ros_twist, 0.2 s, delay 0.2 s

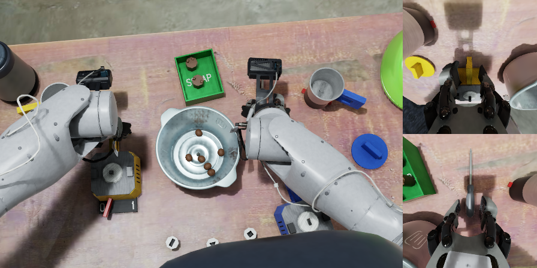R 484 -142 29, 52 -8 -85, -14 -99 1, 45. L 439 199 62, 9 -1 -100, -2 -100 0, 40. Camera 194 27 1082, 22 -2 -98, -9 -100 0

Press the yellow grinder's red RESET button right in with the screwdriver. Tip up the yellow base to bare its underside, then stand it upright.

right_twist: {linear: {x: 0.006, y: 0.001, z: -0.023}, angular: {x: 0.00, y: 0.00, z: 0.00}}
right_gripper: {position: 0.041}
left_twist: {linear: {x: 0.002, y: 0.003, z: -0.021}, angular: {x: 0.00, y: 0.00, z: 0.00}}
left_gripper: {position: 0.037}
